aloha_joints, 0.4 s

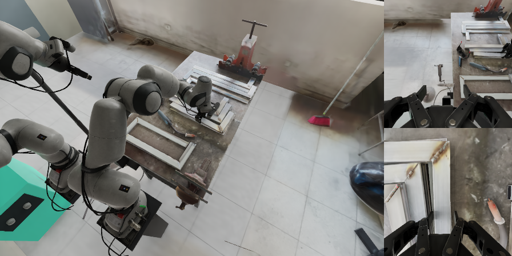R joints 13 42 -20 -100 21 139 77, 656 -269 35, 0 0 -100, -100 10 0, 55. L joints 8 -64 5 -162 -2 127 11, 351 266 411, 50 -1 -86, 0 -100 0, 89. Camera 1 -559 971, 49 28 -83, 49 -87 0
[0.145, -1.121, 0.080, -2.829, -0.034, 2.222, 0.200, 1.00, 0.234, 0.737, -0.354, -1.753, 0.366, 2.423, 1.337, 0.61]

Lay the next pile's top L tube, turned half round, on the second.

[0.145, -1.121, 0.080, -2.829, -0.034, 2.222, 0.200, 1.00, 0.234, 0.737, -0.354, -1.754, 0.366, 2.425, 1.334, 0.33]
